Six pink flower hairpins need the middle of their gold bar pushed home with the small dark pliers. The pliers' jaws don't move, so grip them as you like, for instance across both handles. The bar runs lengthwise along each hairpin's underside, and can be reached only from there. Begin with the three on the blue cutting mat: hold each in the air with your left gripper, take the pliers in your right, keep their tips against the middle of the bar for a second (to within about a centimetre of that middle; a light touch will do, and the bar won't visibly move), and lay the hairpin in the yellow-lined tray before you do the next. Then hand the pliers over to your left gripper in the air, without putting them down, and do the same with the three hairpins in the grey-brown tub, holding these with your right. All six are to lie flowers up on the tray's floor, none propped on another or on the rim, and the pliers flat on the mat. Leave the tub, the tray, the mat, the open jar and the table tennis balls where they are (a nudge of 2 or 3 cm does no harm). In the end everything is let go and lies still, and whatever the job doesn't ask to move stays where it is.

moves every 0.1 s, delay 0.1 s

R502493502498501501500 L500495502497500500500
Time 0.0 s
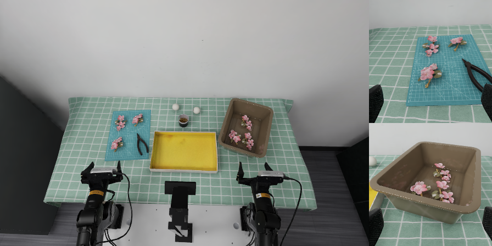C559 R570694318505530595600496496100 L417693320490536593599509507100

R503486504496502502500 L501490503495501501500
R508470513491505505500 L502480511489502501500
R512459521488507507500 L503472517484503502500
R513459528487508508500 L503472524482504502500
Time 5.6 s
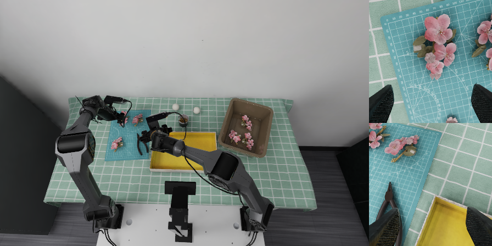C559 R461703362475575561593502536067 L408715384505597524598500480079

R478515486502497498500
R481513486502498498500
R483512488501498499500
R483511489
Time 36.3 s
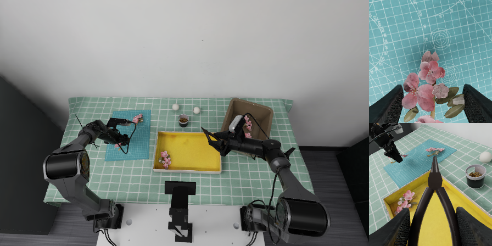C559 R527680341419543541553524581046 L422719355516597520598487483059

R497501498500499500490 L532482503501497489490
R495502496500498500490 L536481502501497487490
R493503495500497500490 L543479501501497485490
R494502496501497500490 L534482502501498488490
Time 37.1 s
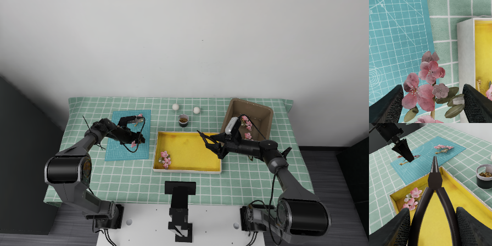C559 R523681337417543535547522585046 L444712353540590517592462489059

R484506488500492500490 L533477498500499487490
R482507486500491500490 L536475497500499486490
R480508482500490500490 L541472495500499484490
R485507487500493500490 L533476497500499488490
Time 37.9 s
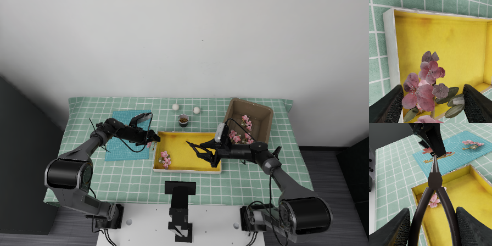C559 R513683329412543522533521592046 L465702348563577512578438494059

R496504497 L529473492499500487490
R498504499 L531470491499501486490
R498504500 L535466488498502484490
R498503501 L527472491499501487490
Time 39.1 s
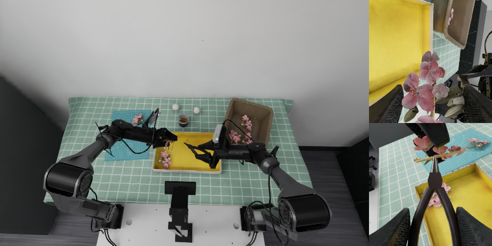C559 R512684328412543519531522592046 L486686340584554504554416500059

L509483496501501494490
L509482496502501494490
L509482496502501494490
L507484496502501495490
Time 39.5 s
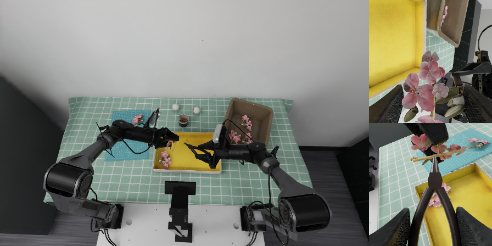C559 R512684328412543519531522592046 L488684339586551503551414501059

L505487497502500497490
L504489498502500498490
L503490499
L502491500502500498490
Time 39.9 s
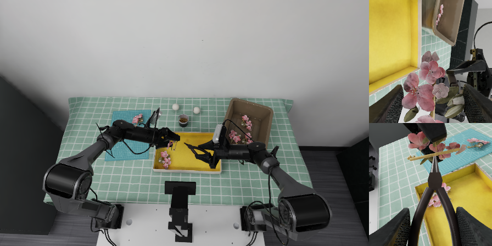C559 R512684328412543519531522592046 L490682338587550503550413501059

L502491500502500498490
L502492500
L502494500
L501496500
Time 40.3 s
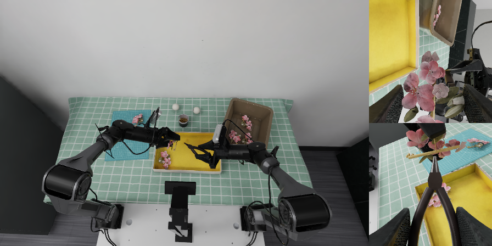C559 R512684328412543519531522592046 L490681338587549503549413501059

L501498500
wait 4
R498502500
R495504500
R491506501
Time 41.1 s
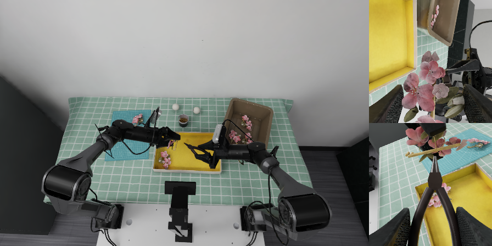C559 R511684328412543519531522593046 L490680338588548503548412500059

R489508502
R491507502
R492505502
R492503501
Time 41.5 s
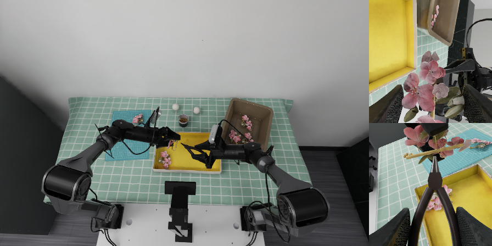C559 R508686329412543519531522593046 L490680338588548503548412500059

R492502501
R493500502
R493498503
R495496503
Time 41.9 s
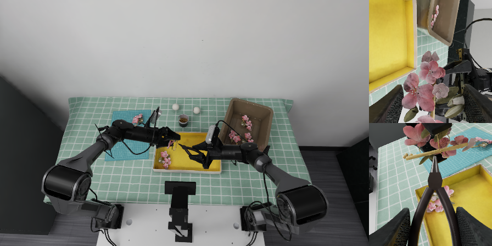C559 R506687329412544519531522592046 L490680338588548503548412500059

R496496503
R497497502
R498497502
R498496502
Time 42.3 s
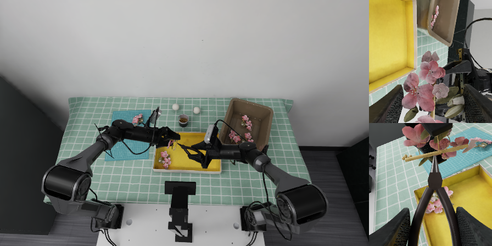C559 R505687329412544519531522593046 L490680339588548504548412500059

R498496501
R498496501
R498496501
R498496501
R499497501
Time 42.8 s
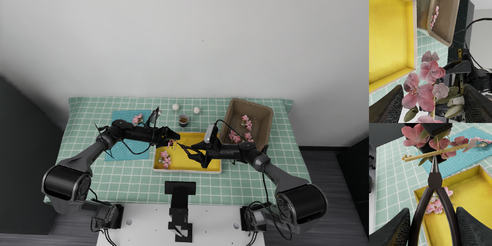C559 R505687329413544519532522592046 L490680339588548504548412500059

R499497500
R499497500
R499498500
R499498500
R499498500
R499498500
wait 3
R503500499
R507502498
R516505499
R525508498501501501490
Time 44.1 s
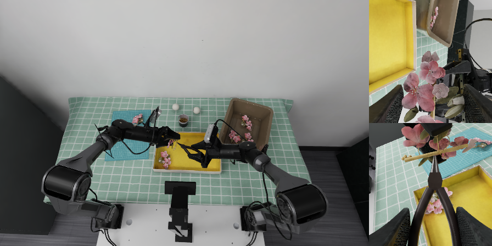C559 R505687330412544519531522592046 L490680339588548504548412500059

R534505505500505501490
R539504510499509499490 L496500504
R531504507499507498490 L496500505
R530501508498508498490 L497501502501499502490
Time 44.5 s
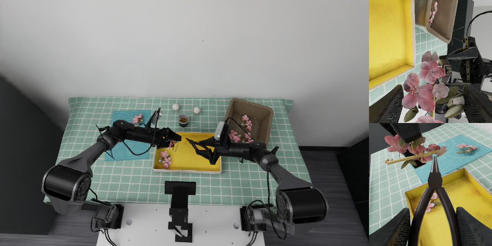C559 R514685334412540526536521591046 L491680337588548502548412499059

R532497512498510498490 L498502499501501504490
R535493516498512498490 L499502497501502505490
R537492516497513498490 L501503491502504509490
R539492515497514498490 L504502486504507512490
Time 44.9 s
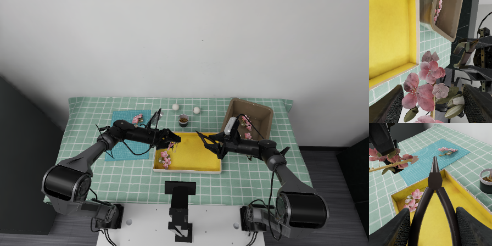C559 R525680340416540537548521585046 L491682335586552499552414499059

R532496510497511498490 L504501488504506512490
R526499506497509497490 L502503489505506515490
R522501503498507497490 L501505488507506518490
R516503500498505498490 L501508491509506521490
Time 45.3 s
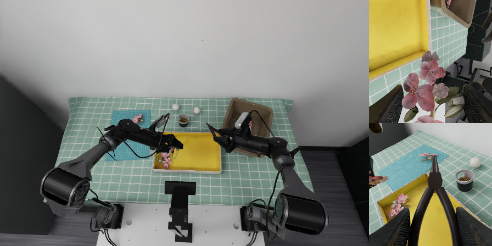C559 R533677344420541545556521580046 L492683330577563493562422492059

R510506498498503498490 L500510494510505522490
R506507496498502498490 L500512502511503523490
R506508496498502498490 L500514507513502522490
R506508496498502498490 L503518514513501522490
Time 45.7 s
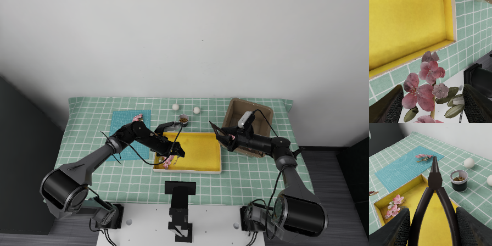C559 R535676345421541547558521579046 L492688325558581492578442479059

R506509496497502498490 L506524517513501522490
R504508496497501498490 L510530521514501522490
R502507497 L513533523515501521490
R501505499 L518534523515502519490
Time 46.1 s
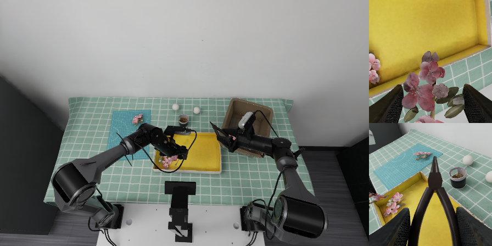C559 R536677344422542547559521578046 L493697327535594501589467469059

R501503500 L521534522515503517490
L519525519513502511490
L517527516512502508490
L516529514511502506490
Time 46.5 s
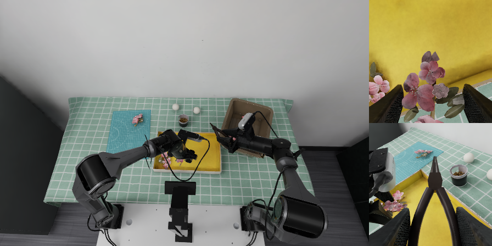C559 R536678344422543546559522578046 L498709331515598512592490463059

L516528512509503504490
L513526510507502502490
L509522507505501499490
L507519506504500498490
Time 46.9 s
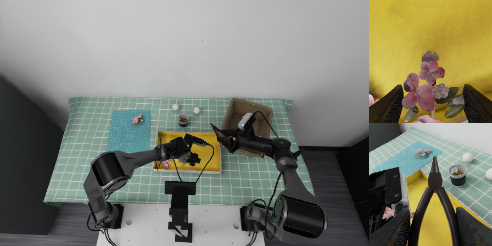C559 R536678344423543547559522578046 L500718333509598519592499460059

L505518504503501498490
L505514504503501499490
L504511503
L504509503
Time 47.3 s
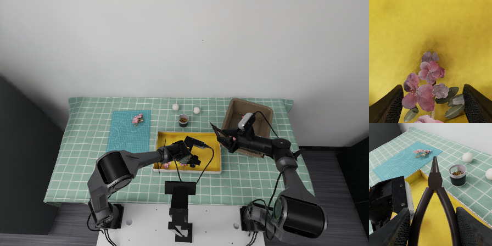C559 R536678344423543547559522578046 L501724333509597520592500460059

L503509502
L503510502
L504508502
L504506503
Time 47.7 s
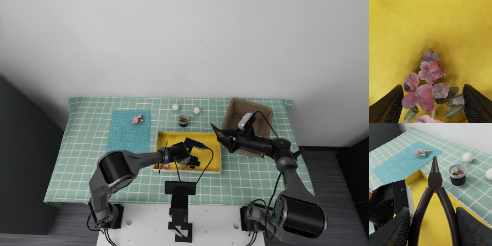C559 R536678344423543547559522578046 L500726333509597521592500460059

L504505503
L504504503
L504503502
L504502503
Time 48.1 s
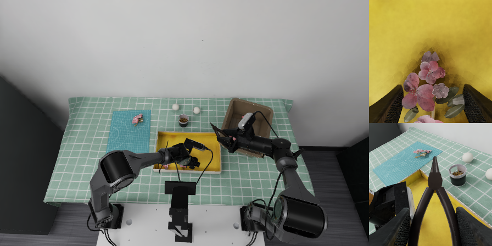C559 R536678344423543547559522578046 L500728333509597521592500460059

L504501503
L504501503501501498514
L504501503501501498513
L503501502501501498508
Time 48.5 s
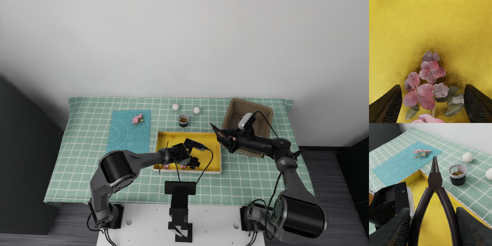C559 R536678344423543547559522578046 L501728333510597521592500460066

L502501502
L500501501
hold
hold
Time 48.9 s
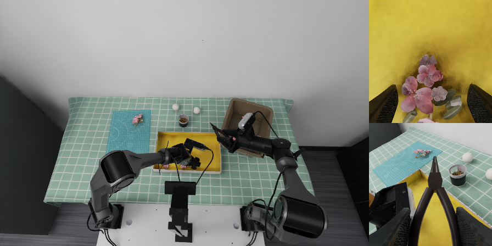C559 R536678344423543547559522578046 L501728334511597522591499459070

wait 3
L500499500
L500497499
L499490499
L499484499
L495476505500499501500
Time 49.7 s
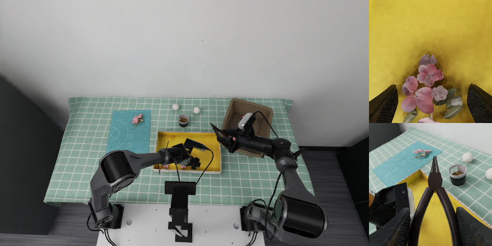C559 R536678344423543547559522578046 L501728333511597522591499459070

L492470511
L487472523500498500500
L482478531500497500500
L482484531
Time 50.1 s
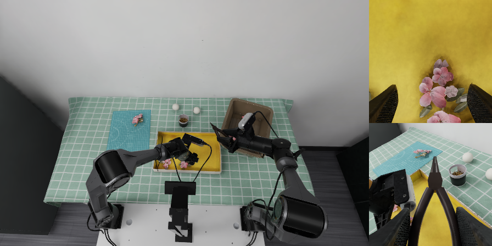C559 R536678344423543547559522578046 L498721338509597522592501460070

L481488531500498500508
L479490532499499501508
L477493533499499501500
L474496532
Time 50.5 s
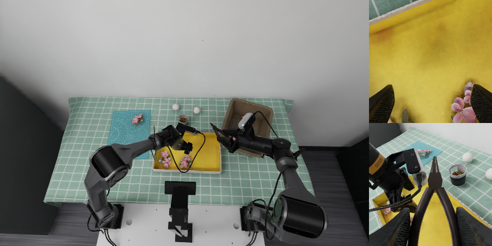C559 R536678344423543547559522578046 L491718350508597522592501462078

L472497531499498501500
L472497530
L471497530499498500500
L470496529
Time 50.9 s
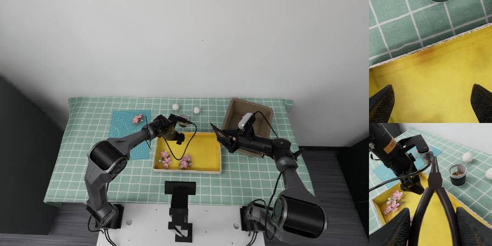C559 R536678344423543547559522578046 L481718361507597522593502464078

L469496528
L468496526499499500500
L467496525
L467496524
